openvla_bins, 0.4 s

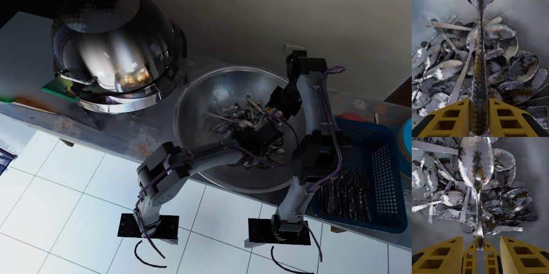R 247 -83 850, -14 40 91, 79 59 -14, 32. L 188 -3 880, 29 -22 93, 81 57 -12, 14. Camera 909, -1 -46 -89

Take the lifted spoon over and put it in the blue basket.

128 128 128 128 128 128 90 128 128 128 128 128 128 0
